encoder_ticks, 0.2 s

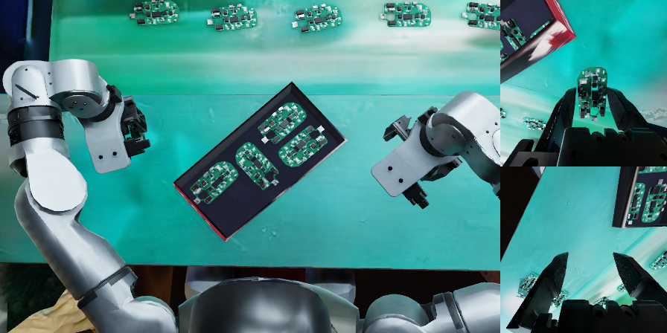R joints -110 -88 112 -8 21 -17 71, 224 -201 132, -11 13 -99, 77 64 0, 65. L joints -95 56 -113 62 -17 -91 -68, 263 219 98, -20 -11 -97, -24 97 -5, 43. Camera 154 -2 849, 8 4 -100, 0 -100 -4
797,1048,3317,1953,2287,1852,2859,65,963,2681,761,2758,1850,1008,1270,43

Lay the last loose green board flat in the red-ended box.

797,1048,3317,1953,2287,1852,2859,66,911,2724,821,2573,1861,1017,1210,32
